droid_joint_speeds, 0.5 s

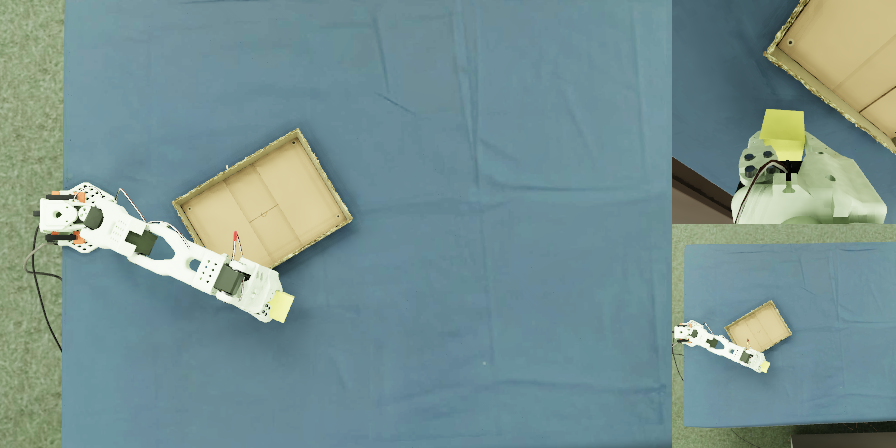R joints 25 39 -48 78 -84, 279 -137 60, 32 -15 -94, 37 93 -2, 34. Camera 344 -118 1221, 3 8 -100, 100 -2 2

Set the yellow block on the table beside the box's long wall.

[0.01, 0.30, -0.07, -0.16, -0.02, 0.49]
